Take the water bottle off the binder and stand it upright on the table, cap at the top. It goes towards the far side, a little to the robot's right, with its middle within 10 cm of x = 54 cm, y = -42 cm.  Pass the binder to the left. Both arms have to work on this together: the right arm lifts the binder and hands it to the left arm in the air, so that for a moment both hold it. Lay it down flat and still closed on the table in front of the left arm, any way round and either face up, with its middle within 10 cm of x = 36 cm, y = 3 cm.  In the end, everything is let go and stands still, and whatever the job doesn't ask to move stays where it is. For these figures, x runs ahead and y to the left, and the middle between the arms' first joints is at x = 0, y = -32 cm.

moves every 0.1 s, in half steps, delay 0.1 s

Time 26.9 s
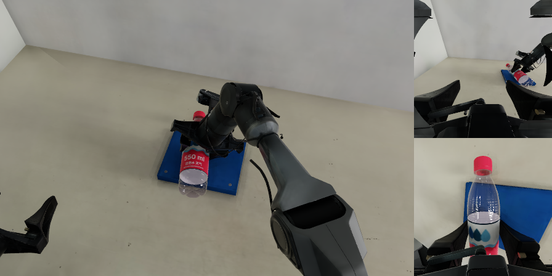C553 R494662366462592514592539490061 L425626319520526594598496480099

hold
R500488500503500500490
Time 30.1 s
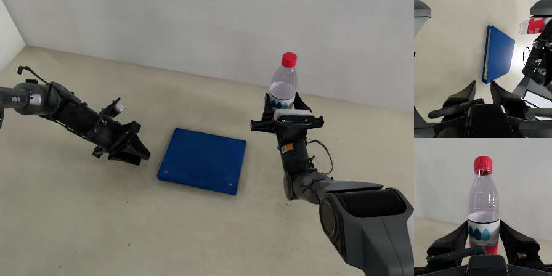C553 R545644395494489599600501506061 L465662361570570485570429493030

L505488504501502493500
L505488504
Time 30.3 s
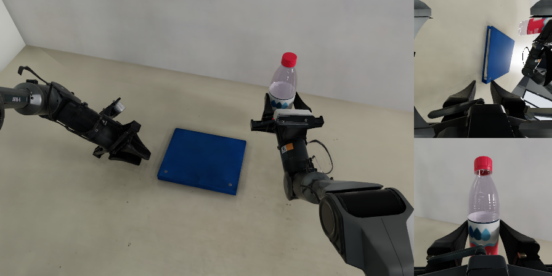C553 R545644395494488599600501506061 L465662361570570485569428493030

L506490502
L504492501
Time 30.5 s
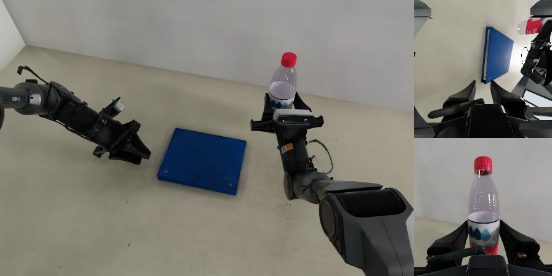C553 R545644396494488599600501507061 L465662361571569485569428493030

L503496500
hold
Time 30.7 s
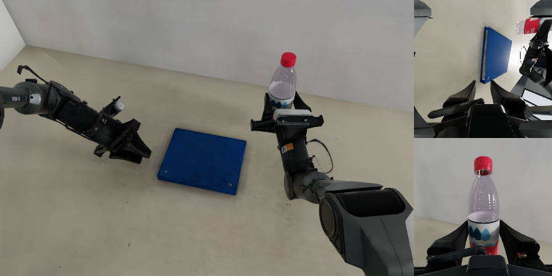C553 R545644396493487599600500507061 L465661361572568485568427492030

hold
hold
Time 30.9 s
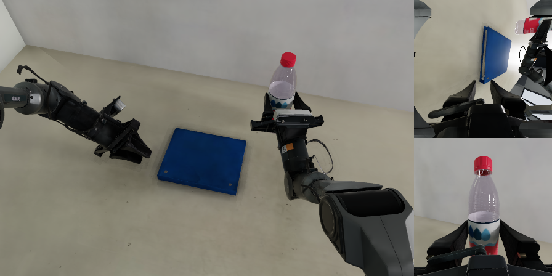C553 R545644396493487599600500507061 L465661361572568484567426492030

R501500498500500500509 L508506499
L517514496
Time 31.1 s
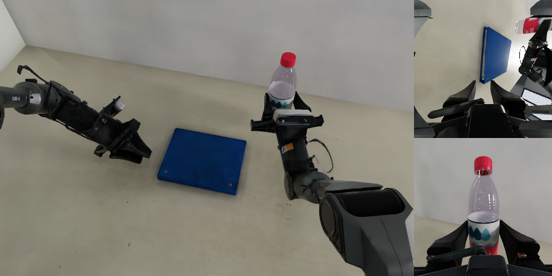C553 R545644396493487599600500507061 L465661361572568484567426492030

R501500498500502500521 L533526492503502500500
R501500498500502500521 L546536489504504498500
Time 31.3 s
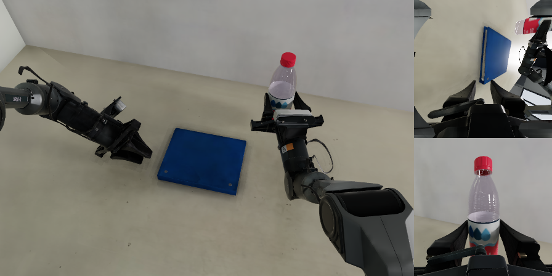C553 R545644396493487599600500507066 L466662361573567485567426492030

R500500497499500502527 L550534485
R498500496499500502517 L548526483
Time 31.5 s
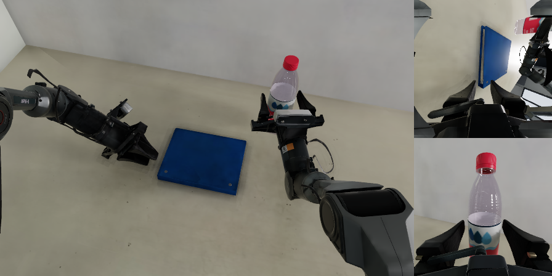C553 R545644396493487599600499507085 L470664361573566485566425490030

R501498477489500501510 L541518485
R502494457479500500500 L536514486
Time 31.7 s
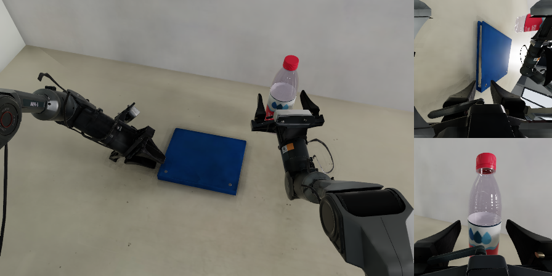C553 R545644395493488599600499507097 L474665360573566484565425490030

R504486424467498496500 L526514488
R506480400457498489500 L519516490
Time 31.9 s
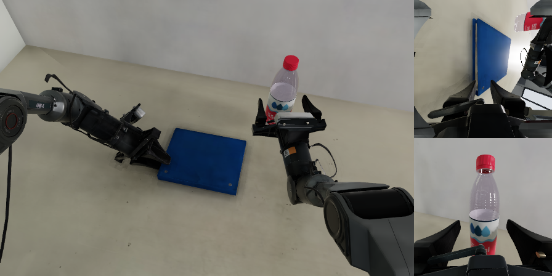C553 R546644391493494600600499507099 L477666360573566485565425489030

R507476377455494472492 L511514491
R506476363458488457492 L508512491
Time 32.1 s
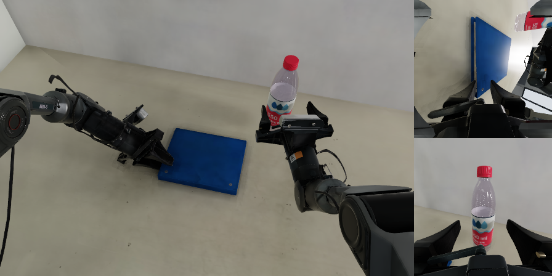C553 R547642382493506600600497507097 L478667360573566485565425489030

R506478360463482445488 L504510493
R506480360467480437492 L502508491
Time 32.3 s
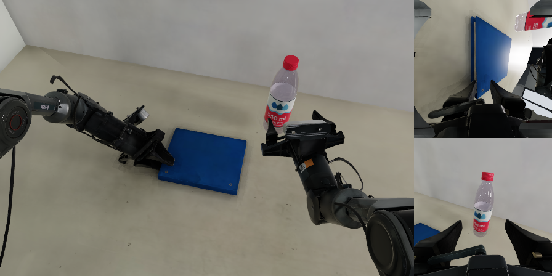C553 R547639371491518598598486512090 L478667360573566485565425489030

R504486388473482448493 L502508491
R502492415480486459500 L502508491
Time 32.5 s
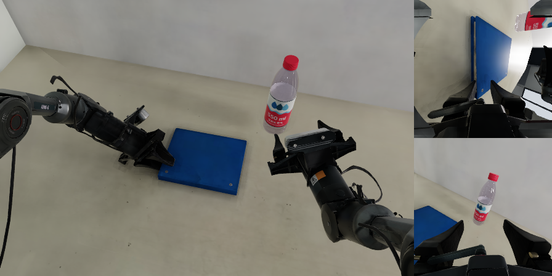C553 R548636360489528595594471519083 L478667359573566485566425489030

R500500453487492478500 L501506493499500502470
R499504476491496489500 L501504493499500502470
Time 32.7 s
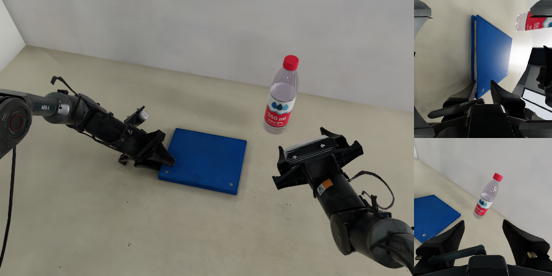C553 R548635354489533594590462524081 L478667359573567485566425490023

R499504489495498496500 L501500496500500500484
R499504492 L501498498502500501488
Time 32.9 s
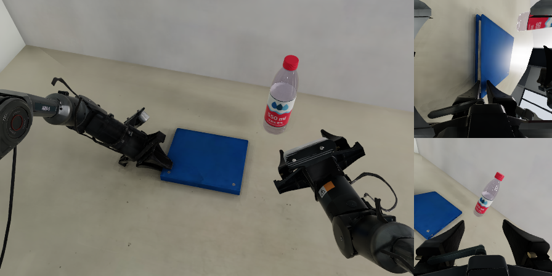C553 R549635353489535593588461525081 L479668359573567485566426491012

R498504493 L501498498502500501488
R498502493 L500498500502502501488
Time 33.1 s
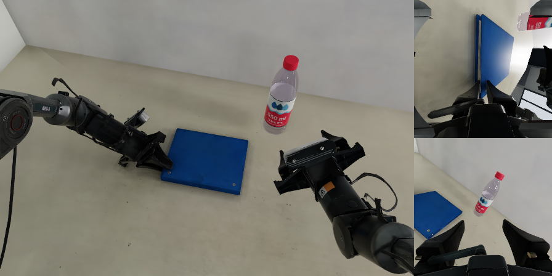C553 R549636353489535593588461525081 L479668359573567485566425491012

R498502493
R498502496
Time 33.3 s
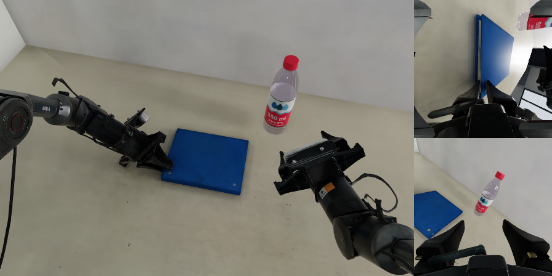C553 R549636352489535593588461525081 L479668358573567485566425491012

hold
hold
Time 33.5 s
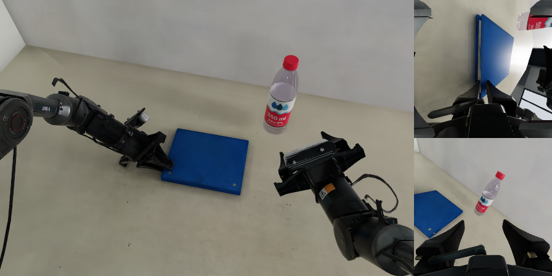C553 R549636352489536593588461526081 L479668358573567485566426491012

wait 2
R483502501501498496500 L500494500498498499490
R468504504502496491500 L502486501498496499490
R431514504504492480500 L506470500494490495490
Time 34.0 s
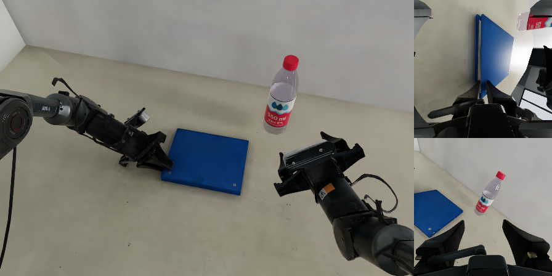C553 R548636352489536593587459527081 L479667358573567485566426491012

R400522504506490471500 L507456498491484492490
R377536493505488457500 L511446499488478487490
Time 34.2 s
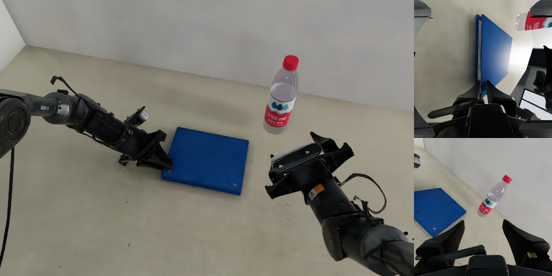C553 R541637351487536592584454530081 L479666358573567486566426491011

R370540484506490450500 L516438500484474481490
R376548476505490444495 L520436504484470479491
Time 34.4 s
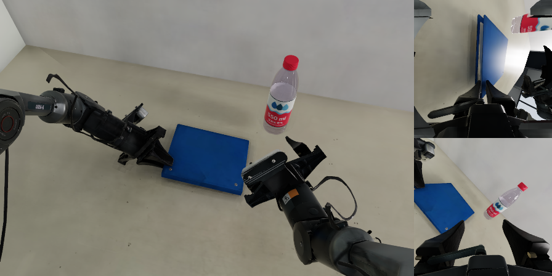C553 R530641350487538592575444534081 L480662358575565487565424495009

R386556471504490443495 L522432508484468476492
R406558478504490446489 L524436512484468476493
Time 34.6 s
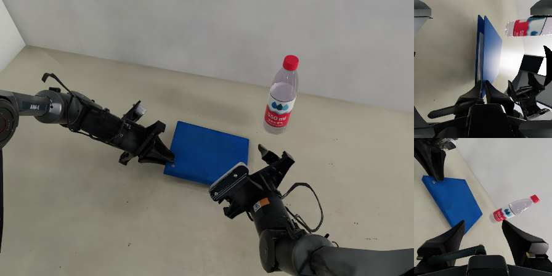C553 R519645347488539591563432537078 L482657357579561490561421502007

R418556485506490450491 L522440514484470476494
R442542498507494464493 L518452513487476481495
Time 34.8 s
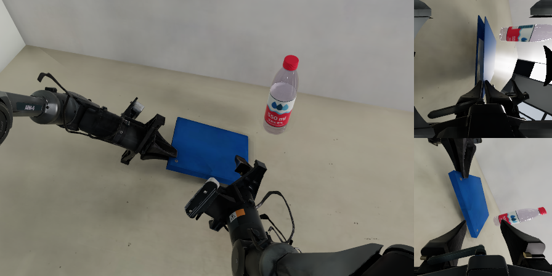C553 R510651344490541591550423540070 L483653358582557494557418508005

R461528503505496475500 L514462512490480484495
R481512507505500488500 L508474509492486488496
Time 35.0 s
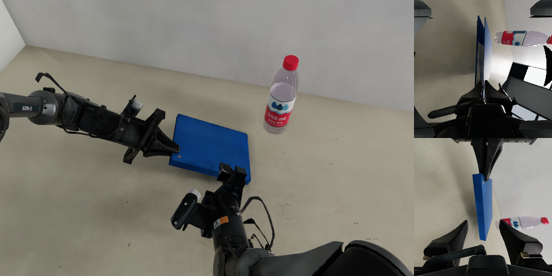C553 R505655343491541591540418541066 L485650359584554497554417513004

R494502508504502495500 L504482508495490490496
R499498507 L501486508495492493496
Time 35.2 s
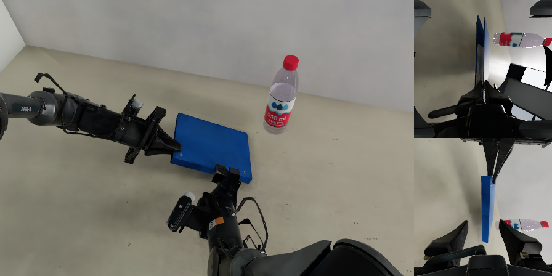C553 R505656343492541591536417541065 L486649359585552499552416515004

R498498506 L499486507495492493496
R498498506 L499486507495492493496
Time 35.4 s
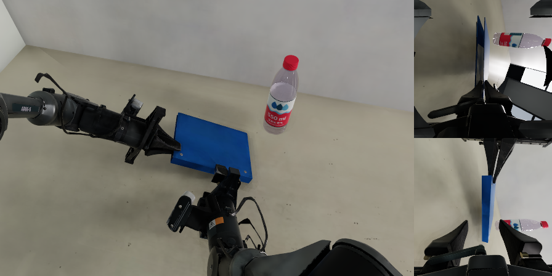C553 R505656343492541591536416541065 L486649359585552499552416515004

R498498506 L499488507495494493496
R498498506 L500490506497496495496
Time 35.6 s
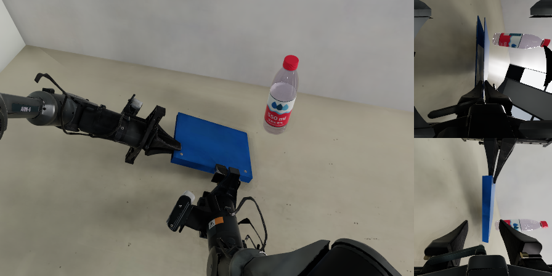C553 R505656344492541591536416541065 L486648359586551499551415516004

L499492504
L499496504
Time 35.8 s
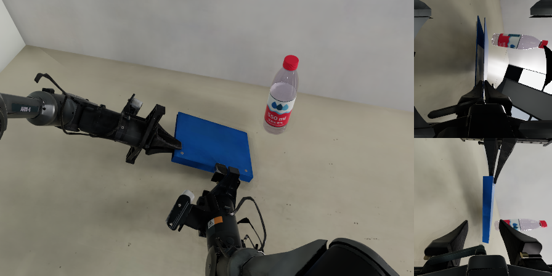C553 R504656344493540591537416540065 L486648359586550500550415517003

L497498503
hold
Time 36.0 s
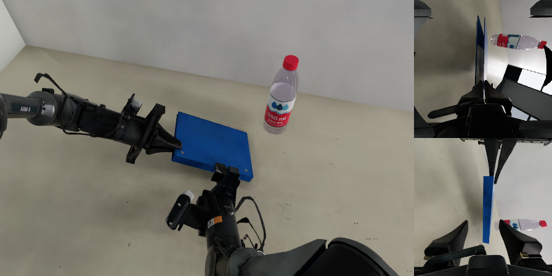C553 R504656344493540591537416539065 L486647359587550500549415518003

hold
hold
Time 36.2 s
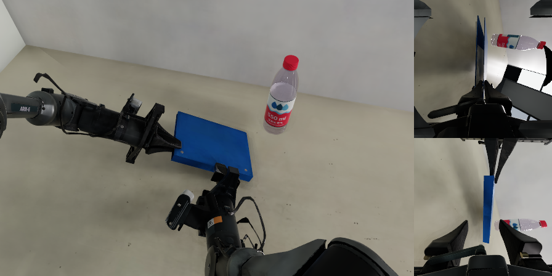C553 R504656344493540591537416539065 L486647359587550500549415518003

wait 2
R499502510500504500500
R497502519500508500500
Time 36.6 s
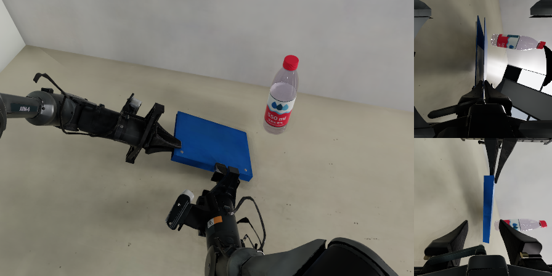C553 R504656345493540592537416539065 L486647359587550500549415518003

R497504537500514500495
R497510550499518502495
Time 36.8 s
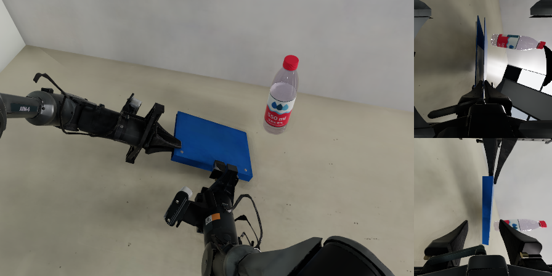C553 R504656347495539592538415538064 L486647359587550500549415518003

R499514554497514500489
R504518551494510500491
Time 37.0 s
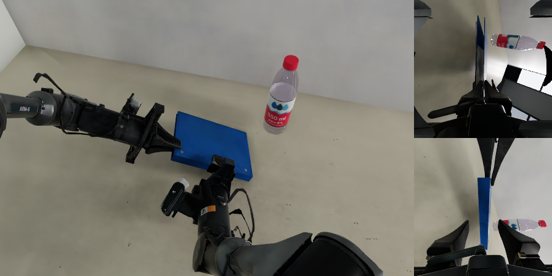C553 R503656351500538593540415535059 L486647359587550500549415518003

R507516538494504500492
R509514529
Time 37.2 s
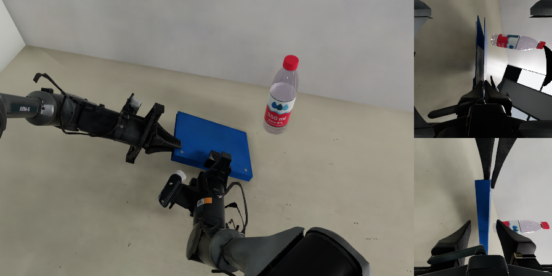C553 R503657355502538593541415534052 L486647359587550500549415518003

R507510514494500500469
R503508505496498499471
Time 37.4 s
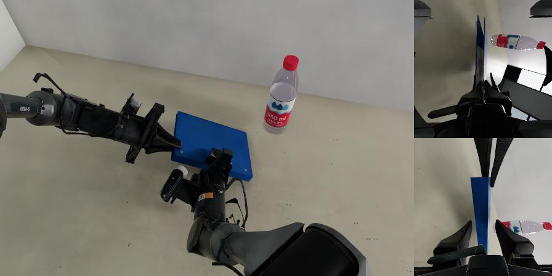C553 R503657357503538592541415534042 L486647359587550500549415518003

R502506501497498500485
R503506503496500502494
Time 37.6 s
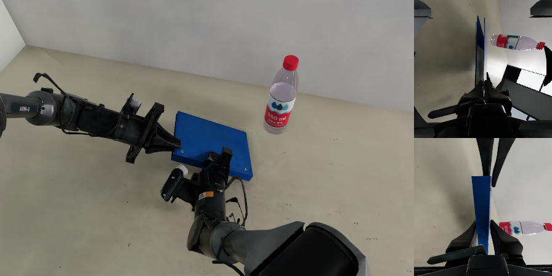C553 R503657358503539592540415534026 L486647359587549500548415519003

R502506501496500502494
R502506501496500502494
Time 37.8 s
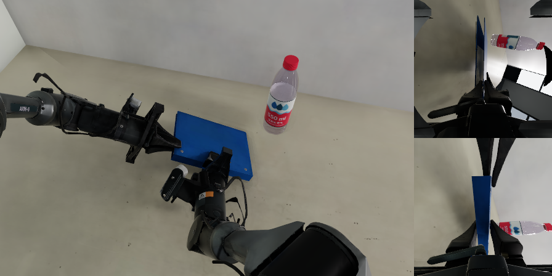C553 R503657358503539592540415534026 L486647359587549500548415519003

R503506500497500503505
R503506500
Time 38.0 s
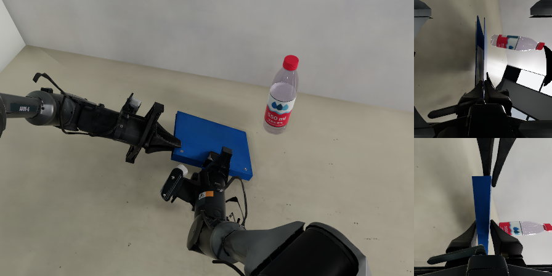C553 R503657358503539592540415534025 L486647359587549500548415519003

R503506500
R503506500
R503506500
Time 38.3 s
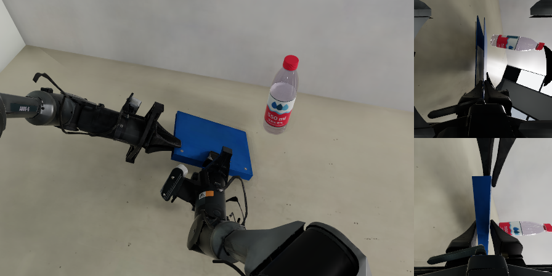C553 R503657358503539592540415534025 L486647360587549500548415519003

R501506498
R501506498
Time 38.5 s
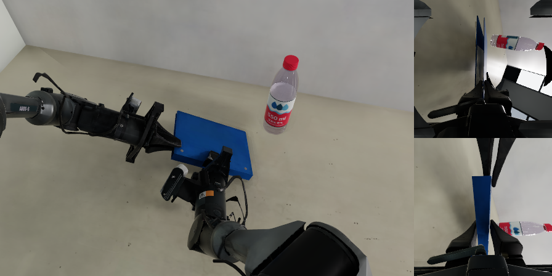C553 R503657358503539592540415534025 L486647360587549500548414519003

R501506498
R501504498
R503504500
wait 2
L501500498500500500514
R501502498 L501500498500500500506
